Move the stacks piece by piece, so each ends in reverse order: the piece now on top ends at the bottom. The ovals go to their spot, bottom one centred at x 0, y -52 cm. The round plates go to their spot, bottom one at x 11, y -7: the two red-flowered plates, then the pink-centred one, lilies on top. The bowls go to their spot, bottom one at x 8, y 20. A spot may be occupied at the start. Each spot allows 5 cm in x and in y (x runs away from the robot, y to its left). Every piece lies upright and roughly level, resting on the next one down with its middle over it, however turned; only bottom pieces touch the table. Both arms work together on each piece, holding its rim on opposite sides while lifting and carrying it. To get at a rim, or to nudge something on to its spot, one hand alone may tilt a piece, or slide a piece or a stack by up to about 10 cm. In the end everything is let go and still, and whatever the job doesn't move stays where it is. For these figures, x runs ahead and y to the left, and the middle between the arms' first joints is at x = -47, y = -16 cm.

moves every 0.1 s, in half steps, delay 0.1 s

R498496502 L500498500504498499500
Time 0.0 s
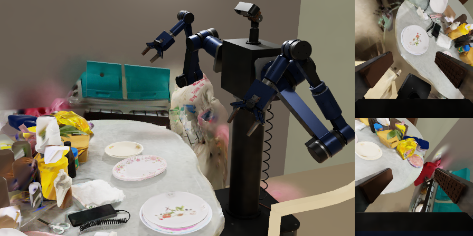C520 R454623812428564472440465572075 L551638581446582479426466558076

R499496504500498500500 L506502501508496497500
R497486505498494500500 L506504499508496497500
R493478505498494500500 L504504499508496497500
R493476505498494502500 L502504502508494497500
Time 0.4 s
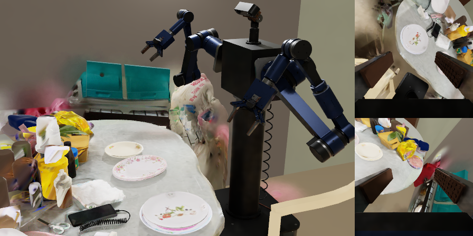C520 R453620813428563470439464571075 L551637581447583482424463554076

R493476505498494502500 L502504500508494497500
R492474503498494502500 L504504499508496497500
R492476503500492502500 L504504499508496497500
R492476503500492502500 L504502501508496497500
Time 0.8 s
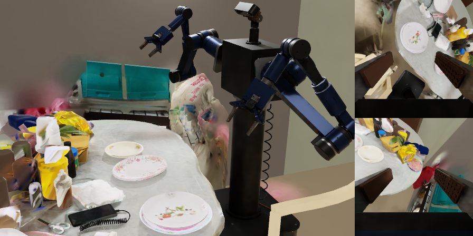C520 R452614813428561466436463568075 L550637581448584485422460548076

R495480505500494502500 L504504501508496497500
R498478500499494504500 L504504499508496497500
R501476496499494504500 L504504499508496497500
R501476494501494504500 L502502502508496497500
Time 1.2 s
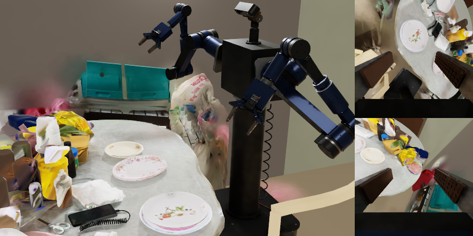C520 R451609813428558462434461564075 L550636580449585488420458542076

R501476494501494504500 L502502502508494497500
R501476494499494504500 L502504500506496497500
R501474494499494506500 L502504500508496497500
R501476494501494506500 L504502501508494497500
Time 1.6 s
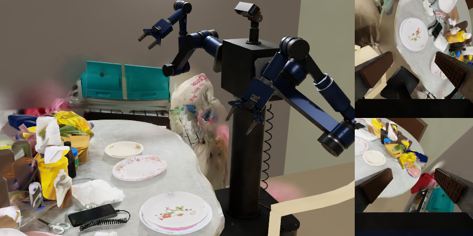C520 R451603812428555459433458561075 L549636580450586491418456537076

R501478494501494504500 L504502501506496497500
R505478493501496504500 L502502502508496497500
R507478491501496506500 L502504502507494495500
R506478489501494508500 L502504500508496497500
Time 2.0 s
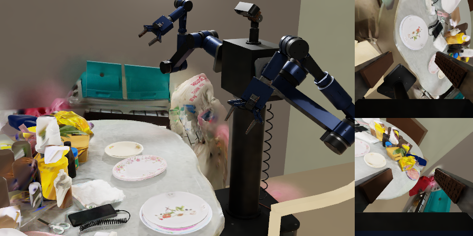C520 R452597810427552456433455558075 L549635580451587494416454530076

R508478489499494508500 L502504500508496497500
R508478489499494506500 L502504500508494497500
R506478489501494506500 L500502502506496497500
R507480491501496506500 L502502502507496495500
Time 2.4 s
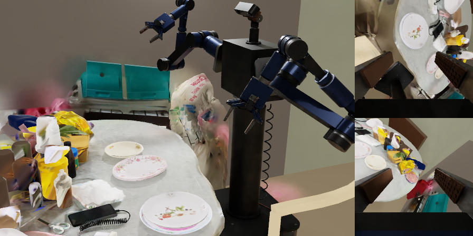C520 R453592808426548453433450555075 L548635580451587497415453524076

R509480491501496506500 L502502502507496495500
R510480488501496508500 L502502502506494497500
R511482490501496508500 L500504500508494497500
R513480490501494508500 L500504500508494497500
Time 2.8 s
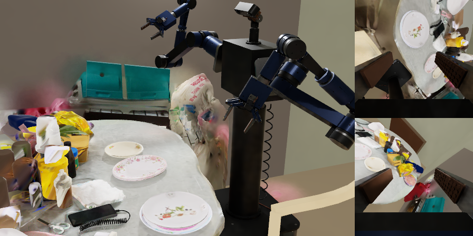C520 R455587805425544451434446552075 L547634580452588500413453518076

R512480488501494508500 L502504502507494495500
R512480488501494508500 L500502502508496497500
R512480488501494506500 L500502500508496497500
R510480488501496506500 L500502500508494497500
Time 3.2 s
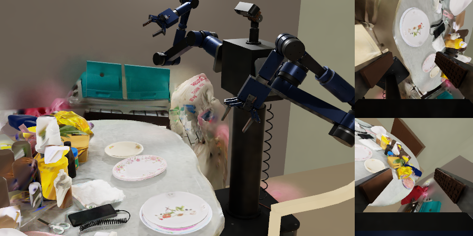C520 R459582802424539448436440548075 L546634580453588504412453510076

R509486493501496506500 L502504502505496495500
R511486492501496506500 L502504502505496495500
R515482492499496508500 L500502502506494497500
R515482492501494508500 L500502500508494497500
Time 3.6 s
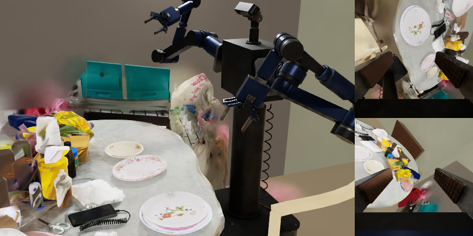C520 R461578800424535446438437546075 L545633580454589506411454504076

R515482492501494508500 L498502500508494497500
R515482492501496508500 L500504500507494495500
R515480490501496508500 L500504502507494495500
R515480490501494508500 L498502502508494497500
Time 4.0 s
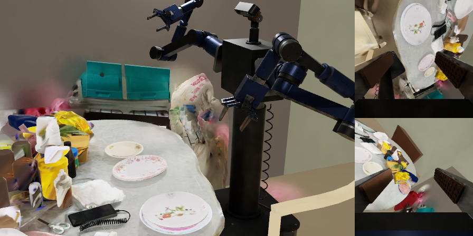C520 R464574799423531444441432543075 L543633580455589509411455497076

R511488494501496506500 L500502502504496497500
R514488496501496506500 L502504500503496495500
R516484496501496506500 L498504500506496497500
R518482495501496508500 L498504500508494497500
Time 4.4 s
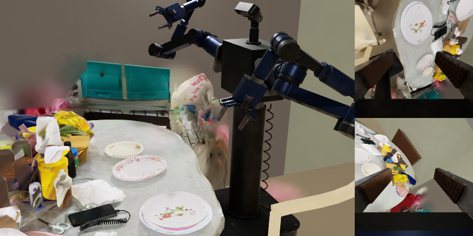C520 R467570797423527441444428541075 L542632580455589511411456491076

R517482493501494508500 L500502500507494495500
R519482493501494508500 L498502500507494495500
R519484495501494508500 L498504500508494497500
R518482495501494508500 L500504500508494497500
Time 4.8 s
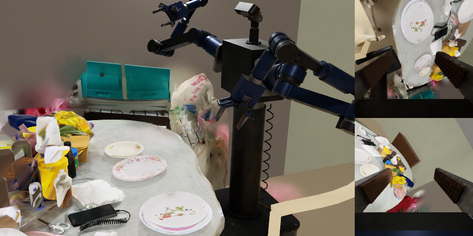C520 R472566795424522439447424538075 L541632579456589514411458484076

R512486496 L502504502505496495500
R514488498501498506500 L500504502503496495493
R520488497501496508500 L498504500506494497493
R522484497501494508500 L498502500508494497494
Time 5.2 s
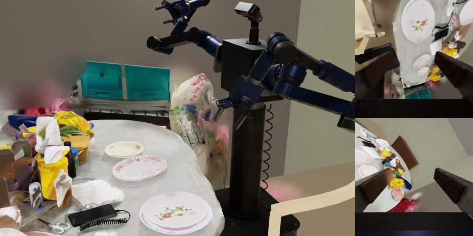C520 R475562795425518437451421536075 L539632579456589516411460478072

R520484497501494508500 L498504500507494495500
R520484497501496508500 L498504500505494495500
R520484499501496508500 L498504500505494495500
R520484499501494508500 L496504501508494497500
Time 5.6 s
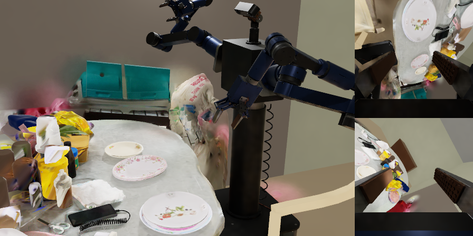C520 R480558794426514434455417533075 L538631579457588518412463471069

R516488498501496506500 L500504500506496497500
R518490499501496506500 L500504498505496495495
R522488501501496506500 L498504498505494495495
R522486501499496508500 L498504500505494495500
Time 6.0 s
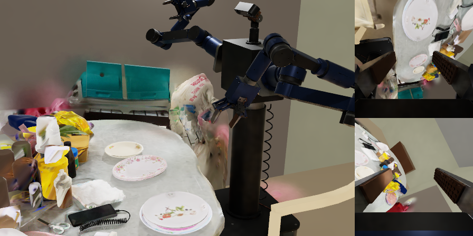C520 R484555794427510432459414531075 L536631578457588521413466465066

R522486501499496508500 L498504500506494497500
R522486501501494508500 L496504501508494497500
R522486501501494508500 L498504500507494495500
R522486501501496508500 L498506498505494495500
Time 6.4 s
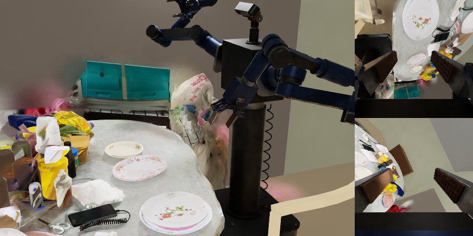C520 R489552794429506430464411529075 L534631578457588523414469458064

R520488501501496506500 L498506500506494497500
R520490501501496506500 L498504500506494497495
R523490503501496508500 L498504498505494495495
R523488503499496508500 L496506499505494495500
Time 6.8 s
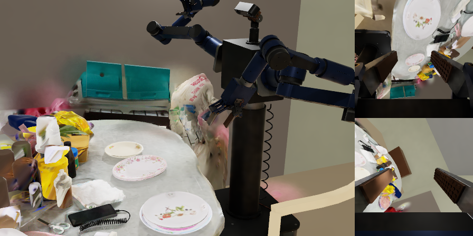C520 R494549794431502428469409527075 L532631578457587525416472452062

R523488503499496508500 L496506501505494495500
R525490504501496508500 L498506500505494495500
R525488504501496508500 L498504498506494497500
R523488503501496508500 L498504498508494497500
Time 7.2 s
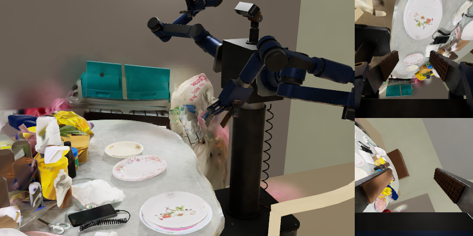C520 R500547795433497426474407526075 L530631577458587526419476447060

R521490503501496508500 L498506500505496495500
R523492503501496508500 L498506498505496495495
R525492504499496506500 L496506499506494497495
R525492504499496508500 L496508499505494495500
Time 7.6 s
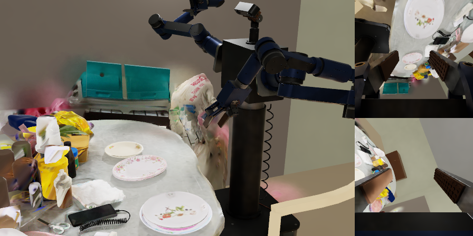C520 R505544795435494424480405525075 L528631576458586528421480442057

R525492504501494508500 L498506498505494495500
R525492504501494508500 L496506499505494495500
R523490505501496508500 L496506499505494495500
R523490505501496508500 L498506498506494497500
